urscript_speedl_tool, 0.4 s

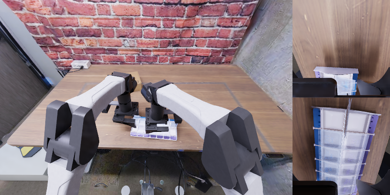R -4 511 291, -1 100 1, 0 1 -100, 73. L -59 509 320, -1 100 -8, 9 8 99, 74. Camera 544, -1 73 69, 100 2 0

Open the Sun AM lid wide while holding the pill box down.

speedl(in_tool([0.001, 0.000, 0.000, 0.00, 0.00, 0.00]), a=5) # right
rq_move(0) # right
speedl(in_tool([0.004, -0.051, -0.036, 0.12, -0.01, 0.00]), a=5) # left
rq_move(0) # left
